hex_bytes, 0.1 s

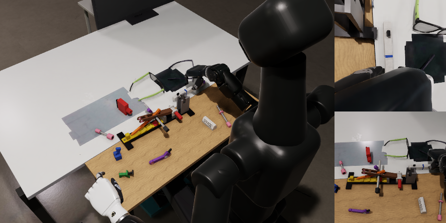R 107 1007 1085, -36 93 -3, -59 -20 79, 30, tips -31 83 170, -32 135 177, -33 99 117, -52 101 114, -69 103 109. L -189 892 534, -13 49 86, -73 -64 25, 26, tips -7 88 173, -7 135 184, 6 98 122, 25 101 123, 44 103 122. Camera 1054, 0 74 68, 100 0 0

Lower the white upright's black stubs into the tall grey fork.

8008008008028037F5A34800800800800800800800800800800800800800800800800800800800800800B4A800800800800800800800800800800800800800800800
